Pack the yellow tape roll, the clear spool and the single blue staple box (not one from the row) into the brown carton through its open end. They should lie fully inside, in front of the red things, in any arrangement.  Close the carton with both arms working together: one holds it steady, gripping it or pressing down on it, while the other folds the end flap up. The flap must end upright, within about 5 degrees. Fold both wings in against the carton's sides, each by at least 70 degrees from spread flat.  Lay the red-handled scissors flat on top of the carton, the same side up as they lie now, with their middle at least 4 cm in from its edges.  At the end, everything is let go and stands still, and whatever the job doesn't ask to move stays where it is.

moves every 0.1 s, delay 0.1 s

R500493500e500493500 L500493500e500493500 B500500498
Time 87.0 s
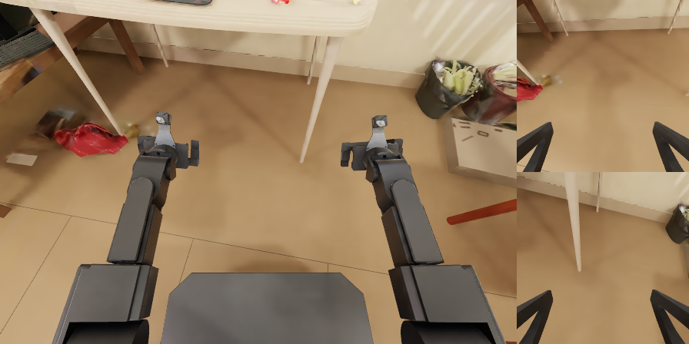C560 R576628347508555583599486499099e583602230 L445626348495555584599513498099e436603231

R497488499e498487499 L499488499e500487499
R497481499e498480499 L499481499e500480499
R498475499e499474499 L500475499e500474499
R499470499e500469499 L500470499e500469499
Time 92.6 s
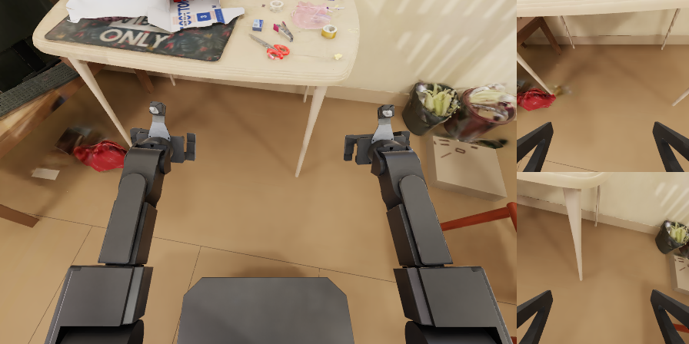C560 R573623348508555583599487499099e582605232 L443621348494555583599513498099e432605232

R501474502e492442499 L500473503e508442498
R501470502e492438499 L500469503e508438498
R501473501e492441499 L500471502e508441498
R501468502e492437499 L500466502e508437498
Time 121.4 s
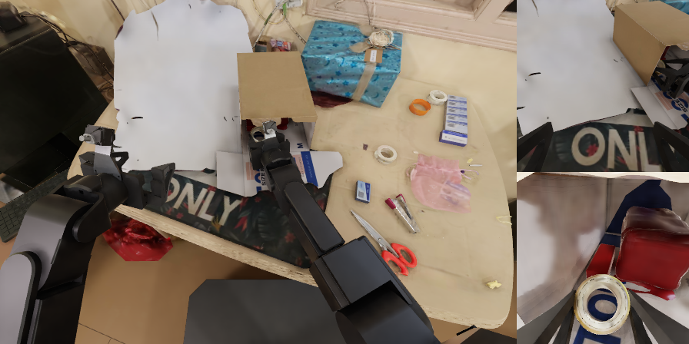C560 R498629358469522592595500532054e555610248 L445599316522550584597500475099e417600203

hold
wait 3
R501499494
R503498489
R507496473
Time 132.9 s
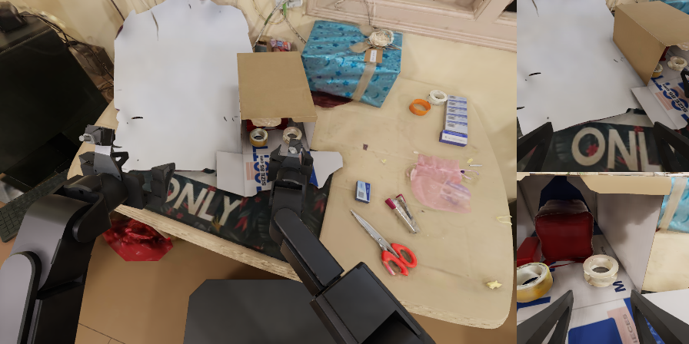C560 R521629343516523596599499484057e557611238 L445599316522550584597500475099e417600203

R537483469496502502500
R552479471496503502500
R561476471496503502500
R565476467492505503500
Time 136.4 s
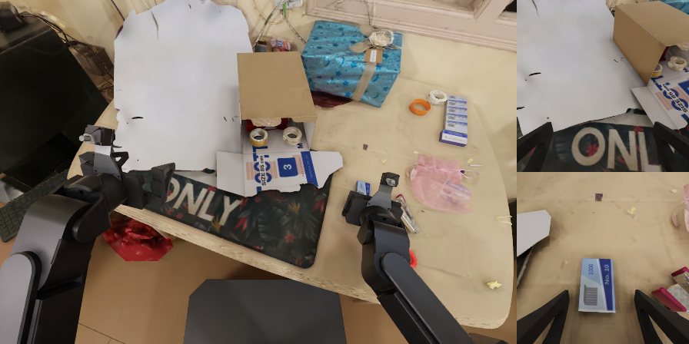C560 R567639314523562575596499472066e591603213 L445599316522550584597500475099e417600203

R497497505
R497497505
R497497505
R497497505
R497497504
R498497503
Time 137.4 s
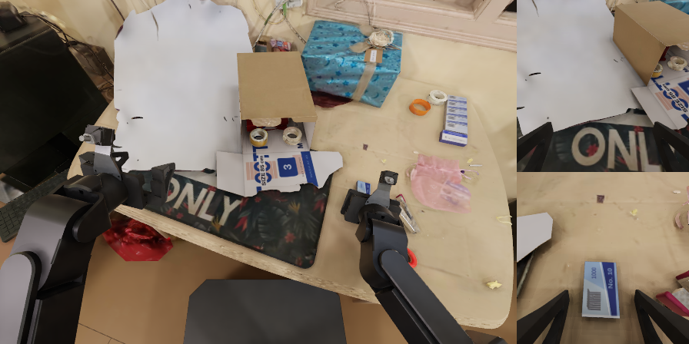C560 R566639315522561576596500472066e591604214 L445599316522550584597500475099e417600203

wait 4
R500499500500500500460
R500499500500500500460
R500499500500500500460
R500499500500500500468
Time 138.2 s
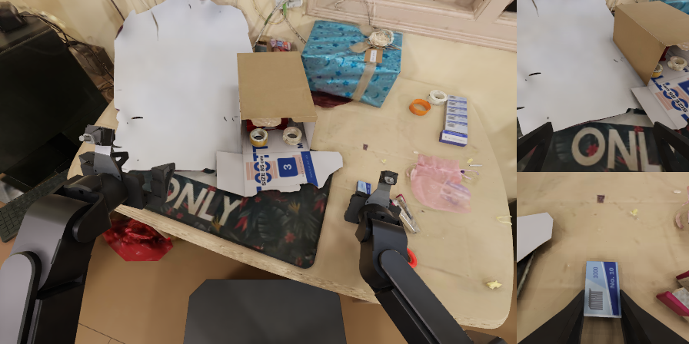C560 R566639315522562576596500472032e591604214 L445599316522550584597500475099e417600203

R500498500500500500469
R500498500500500500469
R500499500500500500469
R500493500
R500487500
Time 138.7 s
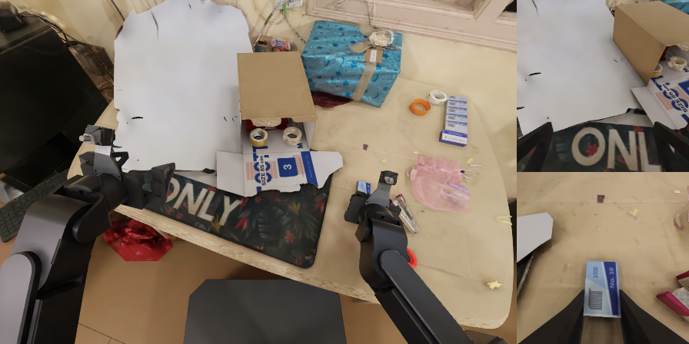C560 R566639315522562575596500472032e591604214 L445599316522550584597500475099e417600203

R499473501
R498461502
R491462505505497500490
R488470506506495499490
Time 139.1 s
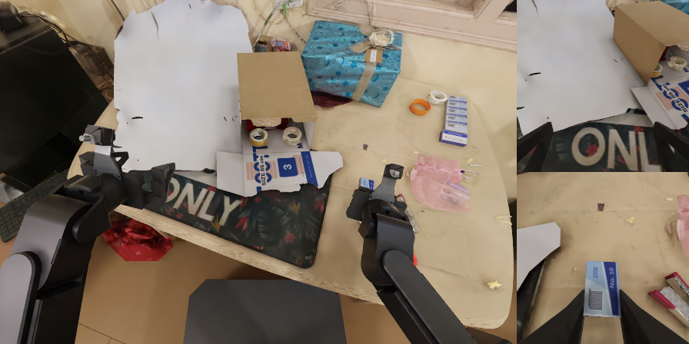C560 R565630314522563575596501471032e591604215 L445599316522550584597500475099e417600203

R476481506508490498490
R464484508512485498490
R450490510514482498490
R440496512515481498490
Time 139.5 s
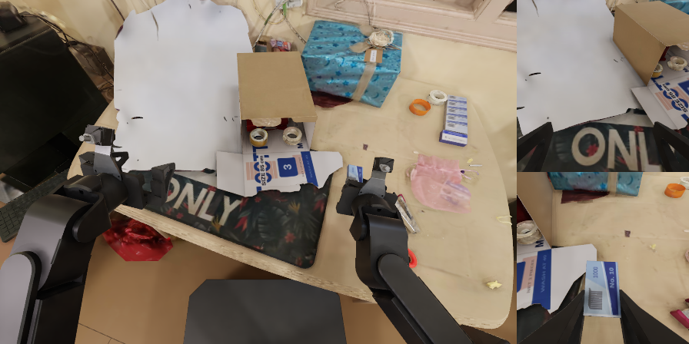C560 R553622318511550586599502486032e589605217 L445599316522550584597500475099e417600203

R437509516510486498490
R436518518504492499490
R438521522503494499490e452514523
R443523522502494499490e454511523
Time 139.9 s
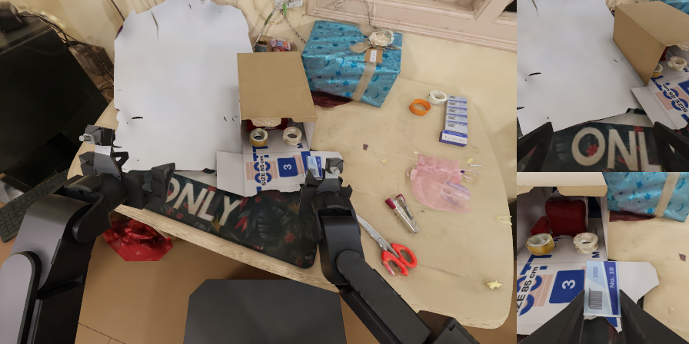C560 R529623325496536593600501503032e580608224 L445599316522550584597500475099e417600203

R461523522500497499490
R473519524500498498490
R485512528
R490510529
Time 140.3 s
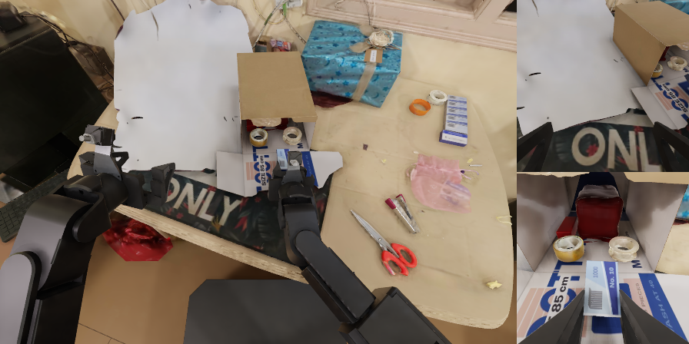C560 R514629335493533594600501508032e567611233 L445599316522550584597500475099e417600203

R495507530
R499507531
R502507532
R501506532
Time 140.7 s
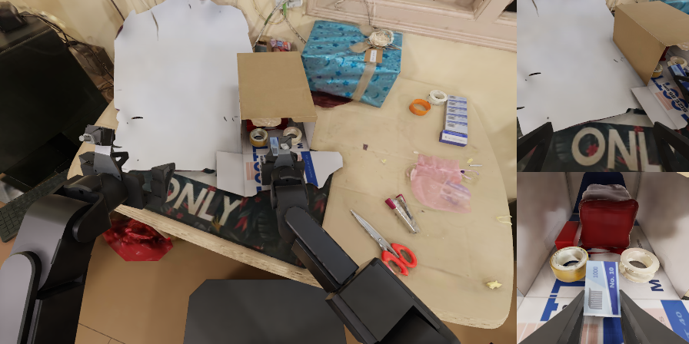C560 R511631346492533594600501509032e563610243 L445599316522550584597500475099e417600203

R501505525
R501505519
R502505508e502496512
R502504503e504497507
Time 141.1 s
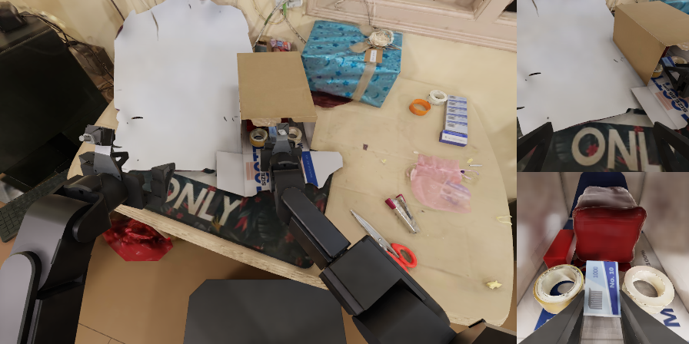C560 R511632355492534594600501508032e561609251 L445599316522550584597500475099e417600203

hold
R502502500
R503502500
R503502499
R502501500
R503501500
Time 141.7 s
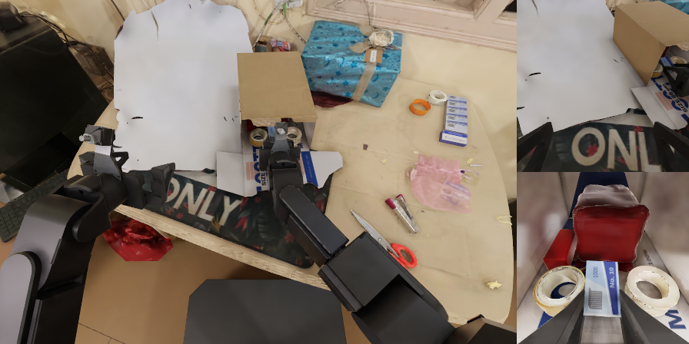C560 R510632356492534594600501508032e561608252 L445599316522550584597500475099e417600203

R503501500
R503500500
hold
hold
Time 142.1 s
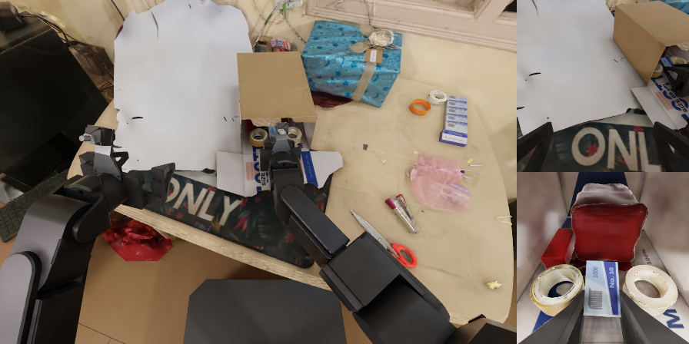C560 R510633356493534594600501508032e561608253 L445599316522550584597500475099e417600203

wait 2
R500499500500500500514
R500499500500500500510
R500499500500500500509
hold
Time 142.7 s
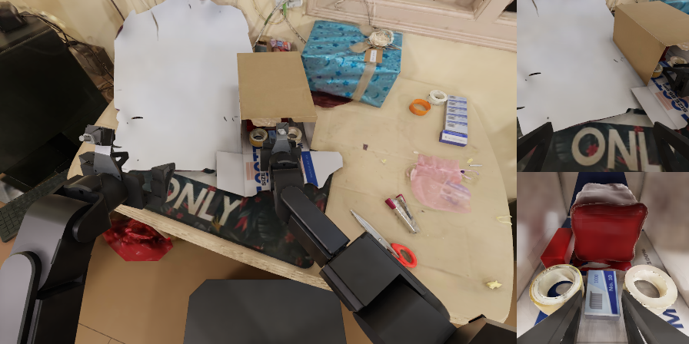C560 R510633356493534594600501508040e561608253 L445599316522550584597500475099e417600203

hold
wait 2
R501498494
R501497488
R502495470
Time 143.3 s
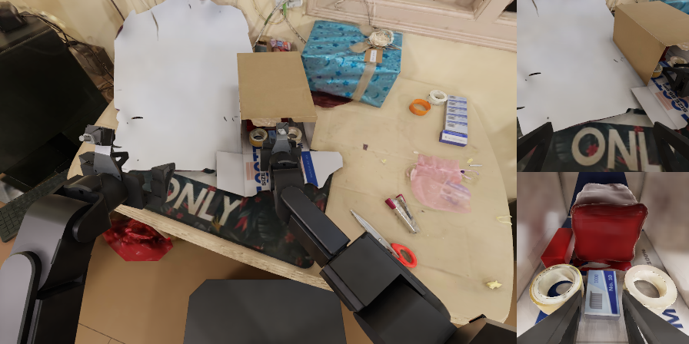C560 R511632355492534594600501508040e562609251 L445599316522550584597500475099e417600203

R502497453
R504494446498498500500
R507486451498498500500
R515464469496493500491 L502501499501501503500
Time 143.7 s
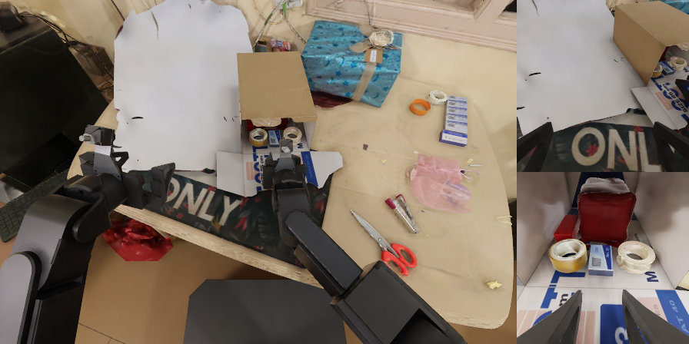C560 R513631340492536593600499509040e568610241 L445599316522550584597500475099e417600203

R519453479491489500491 L505502497501502506500
R525433498490486498482 L512506493502506512493
R521422511489483498488 L521509489503510517493
R515416533492482497483 L528512484504513522487
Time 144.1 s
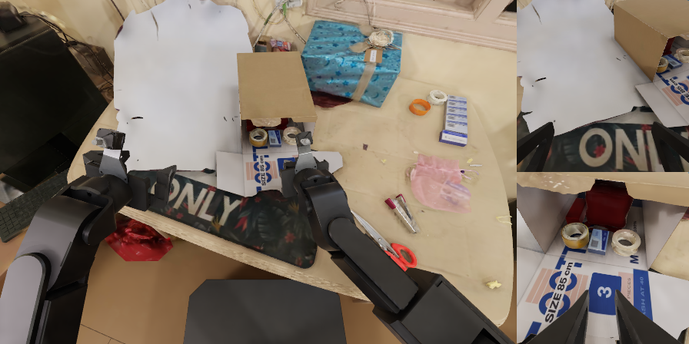C560 R519619331478557579596500527022e583605243 L446600315518549585595515472094e417600203

R512425541491482495490 L531513483505515525492
R505450543492488495488 L535513481504516526487
R504468544496494496495 L534513482504515526492
R497497547496498498500 L535512482505516525486
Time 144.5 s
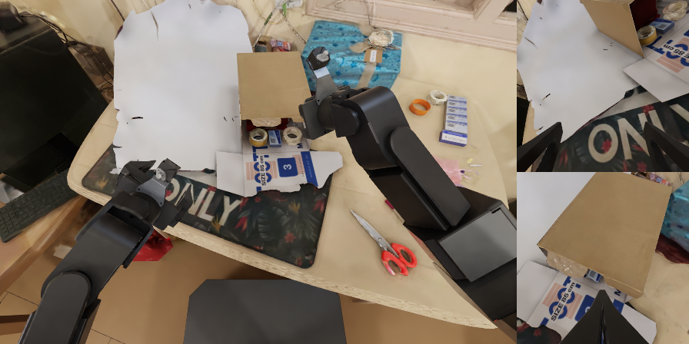C560 R521593345464568564587499549000e593593268 L456606310513549586575552459078e415598201

R493506557 L535513481505516525492
R489512555 L534514481504515526487
R485513548 L535514481504515526492
R489519531497500500500 L534514483504516525487
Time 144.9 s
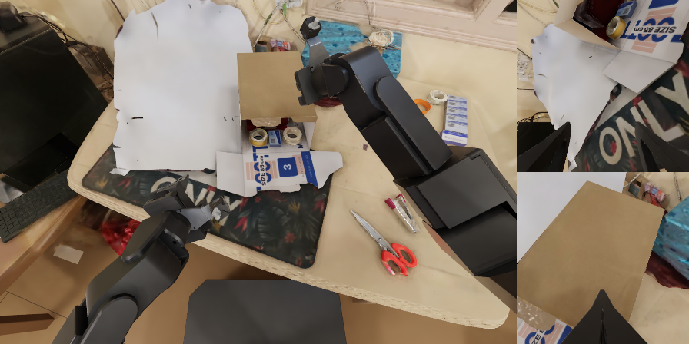C560 R520594365465569564587498550000e589586281 L467610305510547588539580453061e414598203

R493522518497501500500 L532516485504515525492
R494523508 L525513492504513521490
R492522503 L520513496502511517495
R492521500 L514516502502506511500
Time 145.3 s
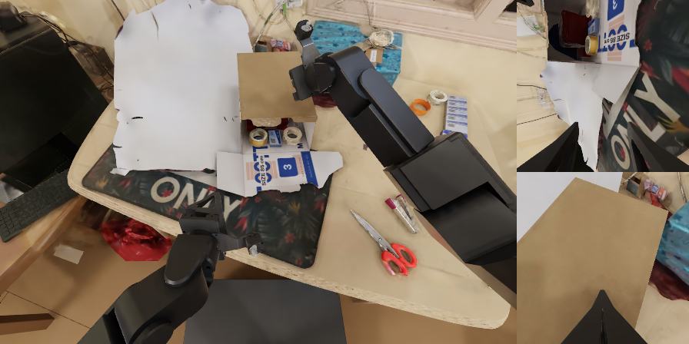C560 R520600373466570563587498548000e586584285 L478615299512545589502589455046e412599208

R492520498 L516522506500503504500
R492516496 L515530512
R492511495 L516532519
R491506495 L511526521
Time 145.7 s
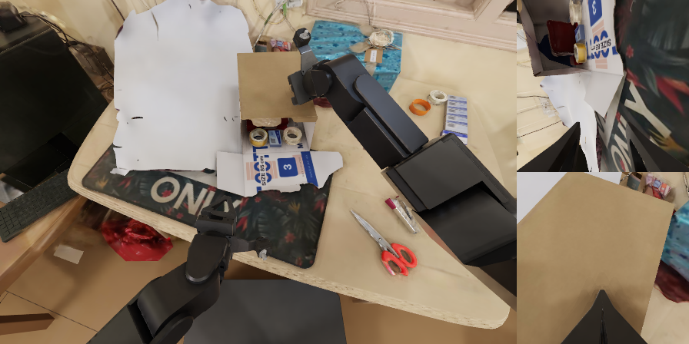C560 R520605374467570563588498548000e586585285 L482623302512545589494590456045e414601213

R491505496 L505521519
R492505496 L504514516
R492505496 L503510516
R494505496 L503505511
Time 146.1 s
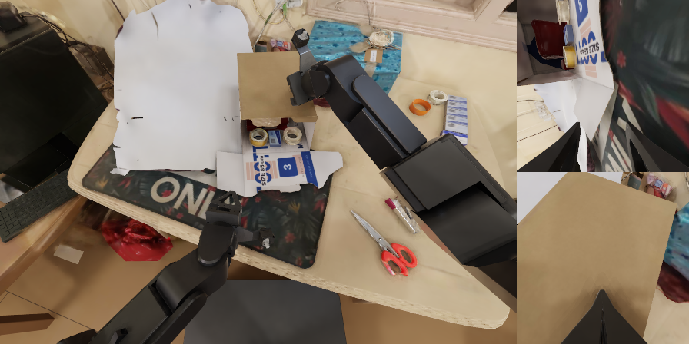C560 R519605374466570563587498549000e585585285 L483631308512545588493589455045e416603218

R497505496 L503501505
R498504497 L504499502
R498504497 L505499502
R498504497 L505499502
R499504497 L505499502
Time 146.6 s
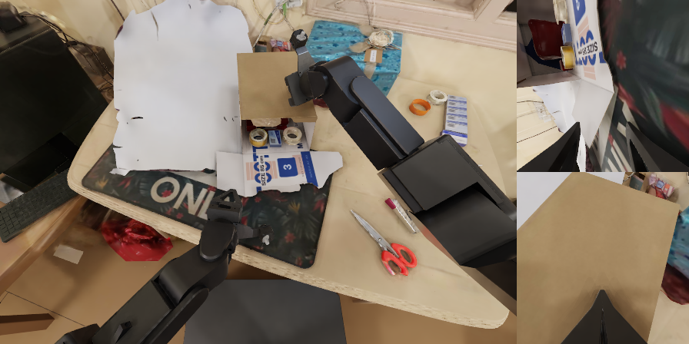C560 R518605374466570563587499549000e584585285 L483632310512545589492589456045e417603219

R499504497 L503498502
R499503497 L501498501
R499503498 L501499501
R499503498
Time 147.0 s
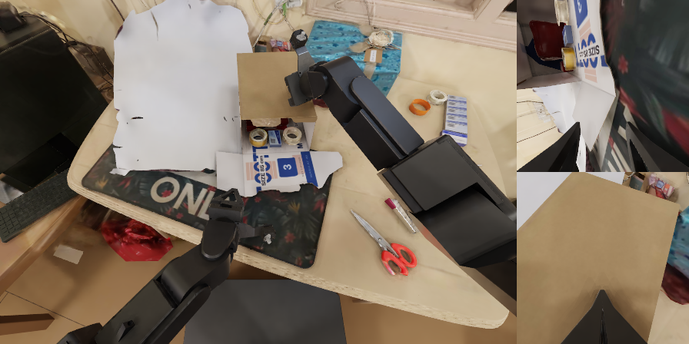C560 R518605374466569563587499549000e584586285 L484632310512545589493589456045e418604220

R499503498
R499503498
R499503498
R499503498
R499503498 L499500506
R499503497 L499501513500499499500
R499503497 L498499521
R499503498 L496497526
R499503498 L495481520
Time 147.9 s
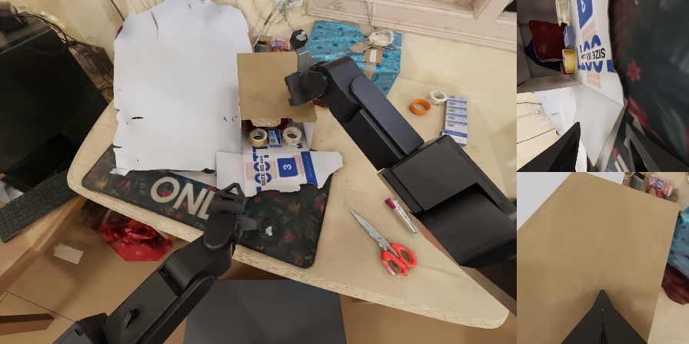C560 R518605374466569563587499549000e584586285 L485632315513545588495589455045e419605223

R499503498 L495466513
R499503498 L499464506
R499503498 L500466506504500498500
R499503498 L498482503503500499522
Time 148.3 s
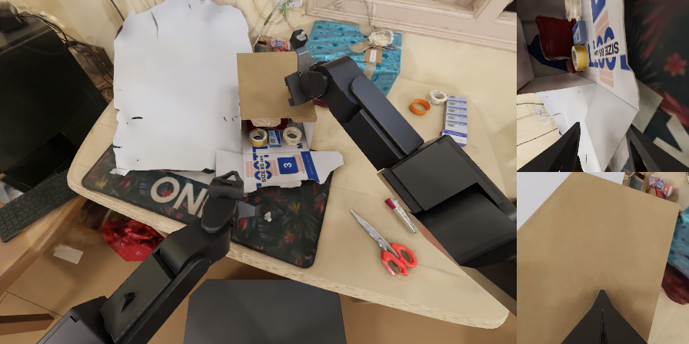C560 R518605374466569563587499549000e584586285 L484626319512547587494588453045e419605228

R499503498 L498490502502499500522
R499503498 L504495502501499501535
R499503498 L513495502501500500524
R499503498 L523490505502500499514
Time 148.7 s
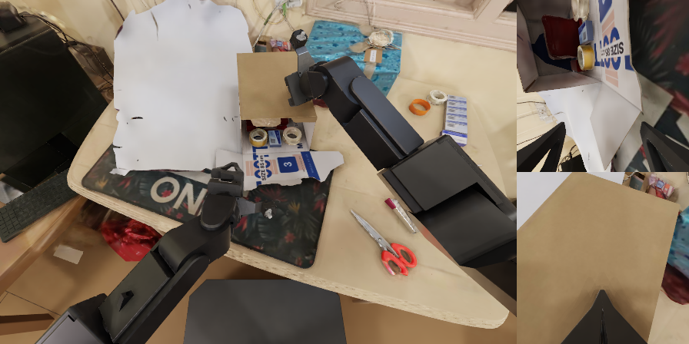C560 R518605374466569563587499549000e584586285 L485623320511546588495589454080e420605229

R499503498 L527489505
R499503498 L521481511
R499503498 L511473518
R499503498 L502462526
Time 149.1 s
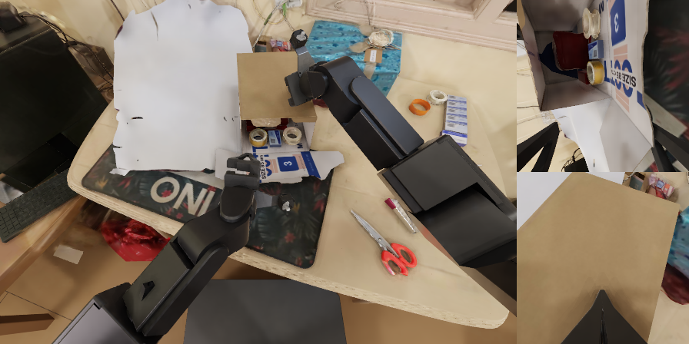C560 R518605374466569563587499549000e584586285 L493620323511547587494588453087e428608234

R499503498 L498456530503499499500
R499503498 L495457535504499499500
R499503498 L494463538504499499500
R499503498 L494474537503499499500
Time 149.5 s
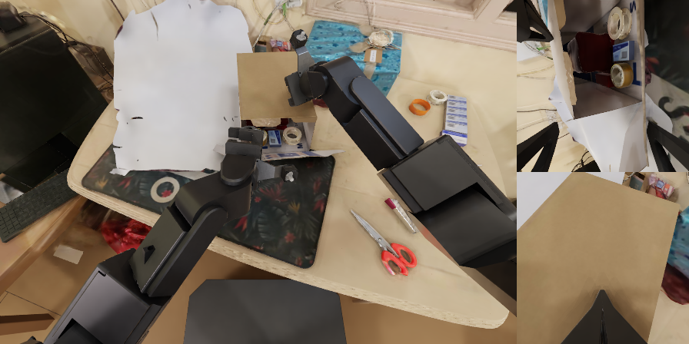C560 R518605374466569563587499549000e584586285 L493607334512547588493589454087e431607246

R499503498 L494482535
R499503498 L494495526
R499503498 L494499520
R499503498 L496501513
